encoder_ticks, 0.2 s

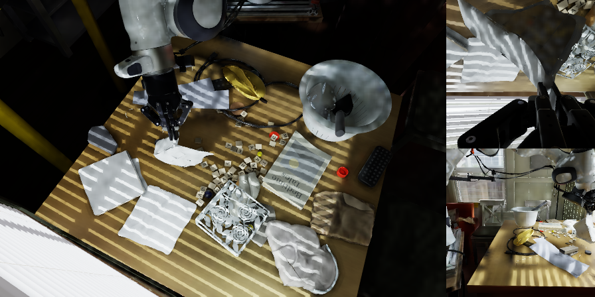R joints -15 43 -12 -82 52 145 -50, 781 -288 202, 57 14 -81, 8 97 22, 9. Camera 1143 -170 834, -45 1 -89, 1 100 0
1881,2535,1915,1121,2641,3695,1478,9

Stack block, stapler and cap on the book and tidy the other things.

1918,2607,1882,1216,2644,3736,1677,0
